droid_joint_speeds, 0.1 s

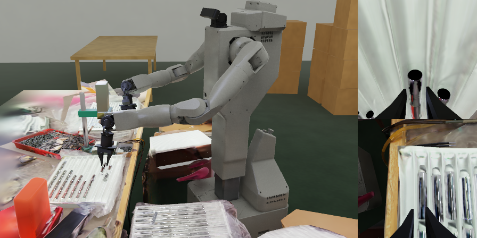R joints -19 -54 29 94 -8 -31 69, 546 -280 83, 8 55 -83, 95 -29 -11, 13. L joints 55 17 -61 -51 -49 11 76, 766 153 27, 18 19 -96, -93 34 -11, 22. Camera 950 1770 840, -31 -89 -34, -94 33 0

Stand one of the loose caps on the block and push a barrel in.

[0.00, -0.01, 0.02, 0.03, 0.02, -0.01, 0.01, 0.84, 0.00, -0.01, 0.00, 0.01, 0.00, 0.00, 0.00, 0.76]
